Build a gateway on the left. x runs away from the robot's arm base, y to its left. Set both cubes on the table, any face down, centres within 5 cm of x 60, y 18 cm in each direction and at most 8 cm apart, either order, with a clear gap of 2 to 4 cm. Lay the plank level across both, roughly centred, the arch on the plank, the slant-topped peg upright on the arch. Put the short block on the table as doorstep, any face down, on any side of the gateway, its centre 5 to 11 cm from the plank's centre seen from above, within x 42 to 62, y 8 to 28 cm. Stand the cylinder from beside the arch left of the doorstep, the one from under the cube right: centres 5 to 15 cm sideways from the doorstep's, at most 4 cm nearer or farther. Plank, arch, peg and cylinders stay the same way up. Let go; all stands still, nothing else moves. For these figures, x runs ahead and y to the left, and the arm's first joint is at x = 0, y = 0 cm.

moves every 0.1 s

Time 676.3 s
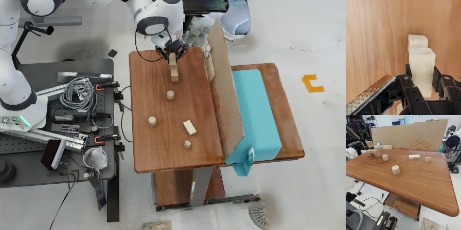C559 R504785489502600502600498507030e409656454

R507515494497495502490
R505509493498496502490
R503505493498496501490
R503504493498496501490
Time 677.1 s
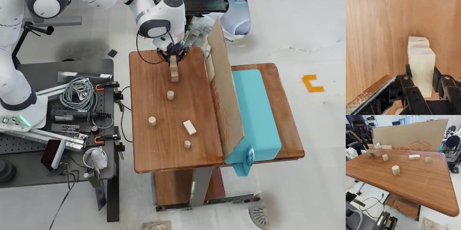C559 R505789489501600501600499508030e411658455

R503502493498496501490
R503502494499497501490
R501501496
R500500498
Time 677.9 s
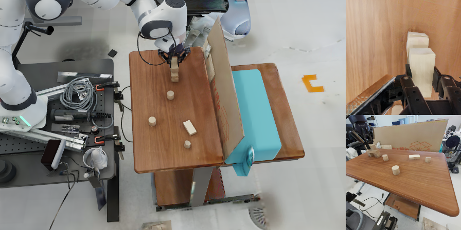C559 R506789487500600500599500512030e412659455

hold
hold
R499500499500500500540
R499499499500500500540
R499490499500500500540
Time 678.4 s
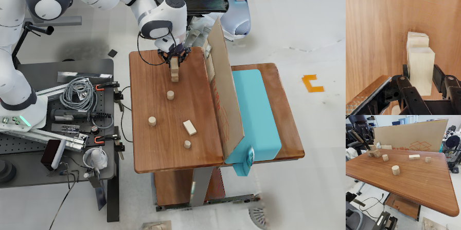C559 R506789487500600500599500512043e412659454

R499480498500501500540
R497475479500502500540
R493472459500503500530
R489482438500504500521
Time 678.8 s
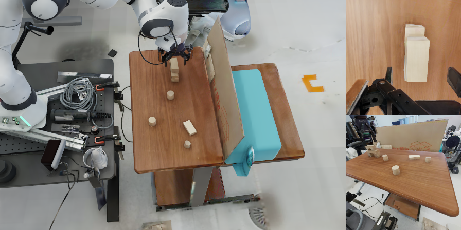C559 R507785482500600500600500510081e411657452

R484494425500505500511
R480506430500504500500
R481514440501504499500
R485517462502503498500
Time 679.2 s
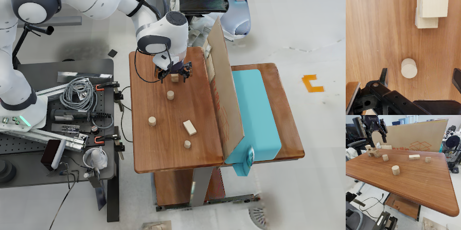C559 R504787460497600498600503506088e409654446

R489517478502502497500
R493510493502501497500
R496505500502501497500
R499502503502501497500
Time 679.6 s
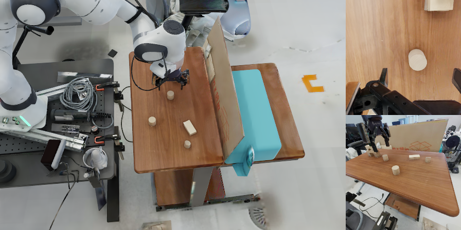C559 R502790456497600498600503505088e409654444

R500501503503501496500
R500501503503501496500
R499501503502501497500
R498500502
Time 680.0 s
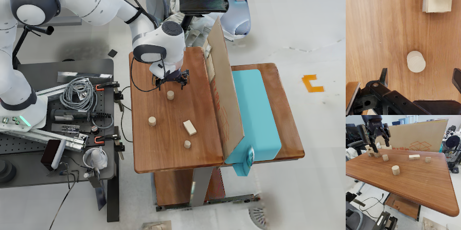C559 R502791456499600499600501505088e409654444

R498498501
R499497500
R499497500
R499497499
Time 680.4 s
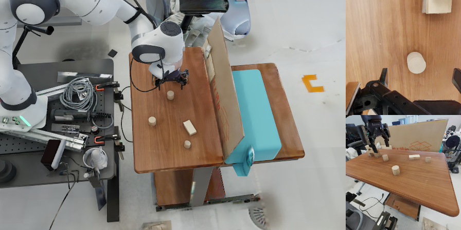C559 R502790456500600500600500504088e409654445

R499498499
hold
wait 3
R501511500
R502521500
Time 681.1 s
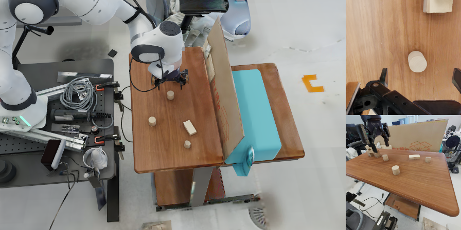C559 R501790456500600500600500504088e409653445

R503529500
R504535501
R504533501
R504528501
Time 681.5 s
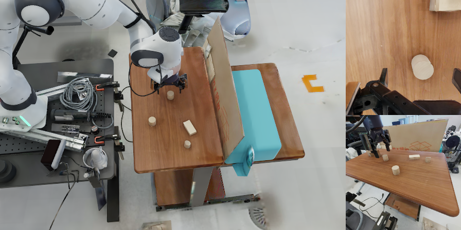C559 R500797456499600500600501504088e412656446

R505519502
R506511502
R506507503501500499460
R506505503501500499460
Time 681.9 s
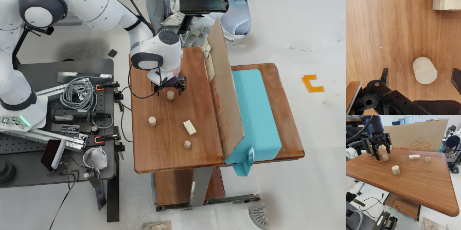C559 R500800456500600500600500504080e413657446

R506506503501500500460
R505506502501500500460
R505506502500500500460
R505505502500500500460
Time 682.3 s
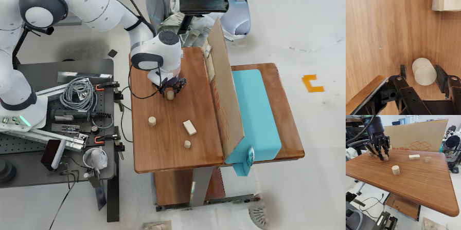C559 R501801456500600500600500504039e413658446

R505504502500500500460
R504502501500500500465
R502502500500500500471
R500501499500501500471
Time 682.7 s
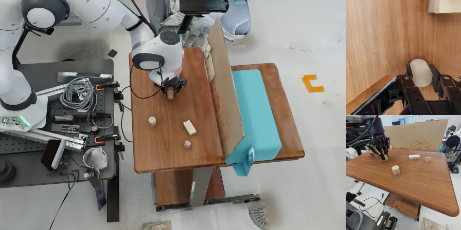C559 R502801456500600500600500505029e414658446

R499501499500501500471
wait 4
R499489499
R499478500
R494456511
R488436522
R476431544
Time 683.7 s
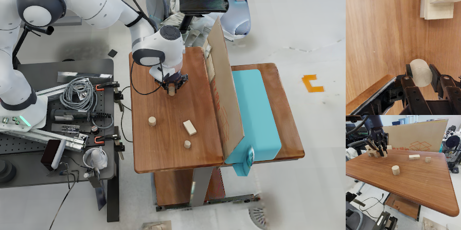C559 R503794460502600501600498504029e411656446

R464435561
R454456573
R449477576498499502490
R449500573497499503490
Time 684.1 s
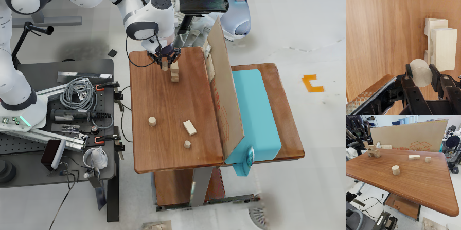C559 R494783484501600503600498504029e402650451

R453515568497500502490
R463529554497500501490
R473539543
R485539524
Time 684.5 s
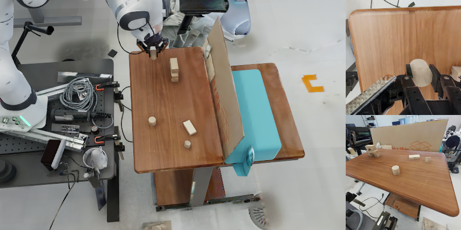C559 R482791503499600502600501505029e402652458

R494535510
R500524501
R503513498
R504505499
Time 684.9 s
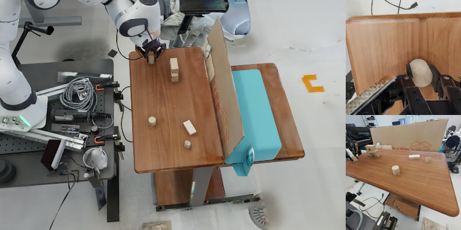C559 R480801505499600502600501504029e406656462

R504501499
R503502498
R502504498
R502504498
R502504498
R502504498
R502504498
R502504498
R502504498
R502504497
R502504497
R502503498498500499540
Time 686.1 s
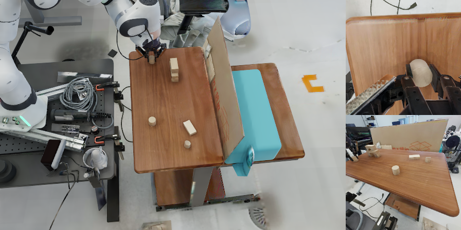C559 R481801505499600502600501504029e406656462

R502503497498500499540
R502493497498500499540
R502482497498500499540
R503465482498500499540
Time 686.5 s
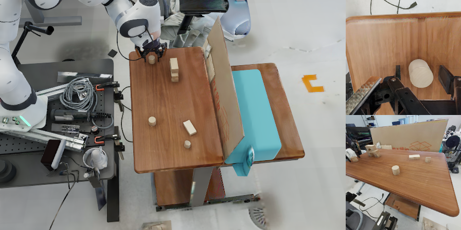C559 R481801505499600502600501504060e406656461

R502452466498500499532
R499450443498500500522
R494452425498499501513
R489461414498498501500
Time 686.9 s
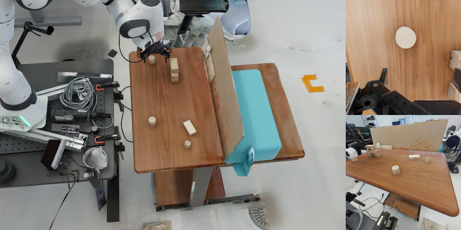C559 R486792491502600501600498502088e402651455

R485469411499497502500
R483476413499497502500
R483481416500497502500
R484485419500497502500
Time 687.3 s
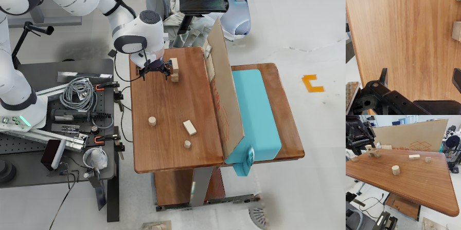C559 R486788463501600499600499502088e398646446

R485487421501497502500
R487491424501497501500
R488493426
R490496435
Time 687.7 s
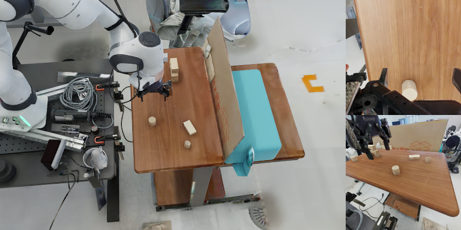C559 R485788438499600498600501502088e398645439

R491499444502498500500
R493502461502498499500
R494505475502498499500
R496504489
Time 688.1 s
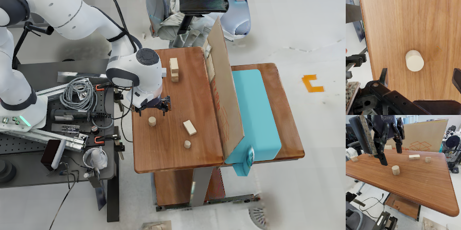C559 R484790424500600499600500502088e398645435

R496502498
R497499502
R497496503
R497495503
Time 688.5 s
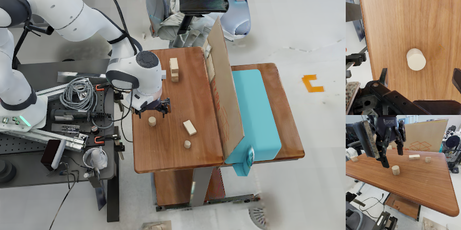C559 R484791423499600499600501503088e399646435

R497495503
R497495503
R497495502
R497495502
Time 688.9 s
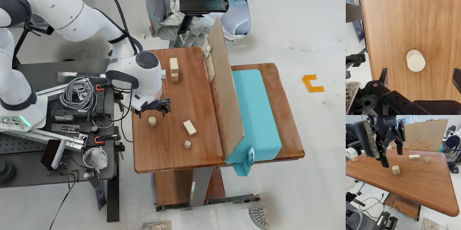C559 R484791423500600500600500504088e399646435

R497496501
R497496501
R498498500
hold
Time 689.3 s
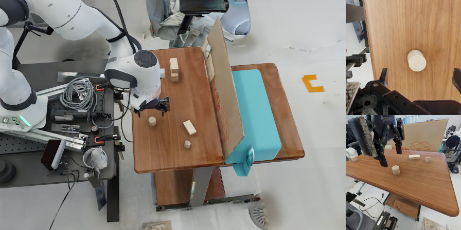C559 R483790424500600500600500504088e398645435

hold
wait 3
R502512501
R503522501
R504531501
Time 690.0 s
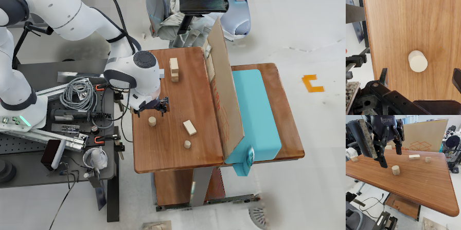C559 R483791424500600500600499504088e399645435

R504537501
R503534502
R503528502
R505519502
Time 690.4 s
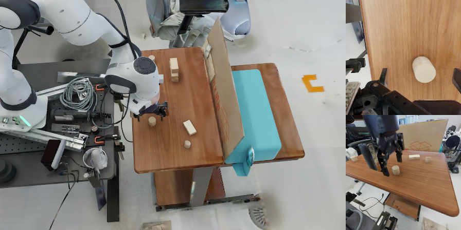C559 R482799424500600500600500504088e403649436

R506511501
R507507501501500500460
R507505501501500500460
R507505501501500500460
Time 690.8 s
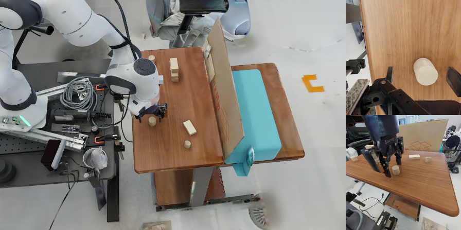C559 R482800424500600500600500504070e404649436

R507505501500500500460
R506505501500500500460
R505505500500500500460
R503504499500500500460
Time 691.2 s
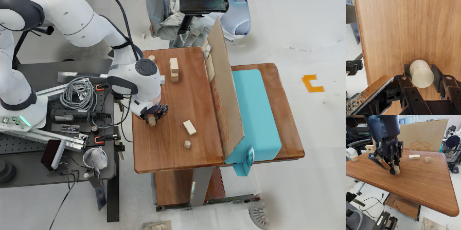C559 R483801424500600500600500504031e406650436

R501502499500500500465
R500502499500500500471
R499502500500500501471
R499502500500500501471
R499502500
R498501500
R498501500
R498501500
R498491502
R498481504
R498471524
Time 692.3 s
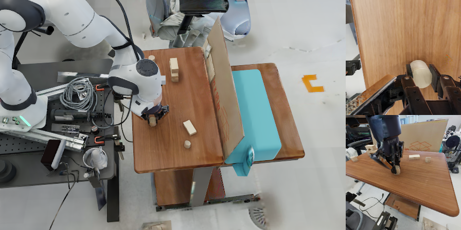C559 R484800425501600500600499504028e405650436

R497461544
R494461567
R492464580
R490476584
